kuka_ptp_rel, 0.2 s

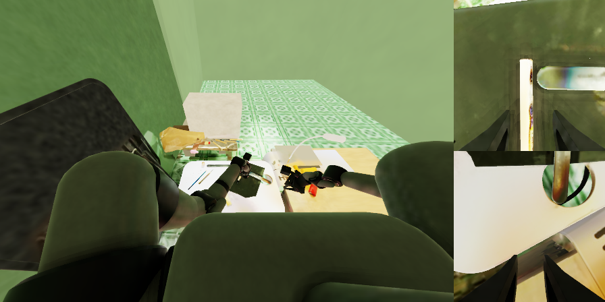R joints -16 74 -47 -109 20 20 -29, 400 -264 102, 20 38 -90, 88 -47 0, 23. L joints -5 -9 -27 -69 -5 51 -2, 535 -49 35, 40 -23 -89, -51 -86 -1, 37. Torso joints 252. Base. Camera 64 58 726, 69 0 -72, 0 -100 0

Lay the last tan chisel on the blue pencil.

R: GRIP(24.2)
L: PTP_REL {A1 -0.07, A2 -0.04, A3 0.24, A4 0.03, A5 -0.01, A6 -0.04, A7 -0.01}
L: GRIP(37.4)
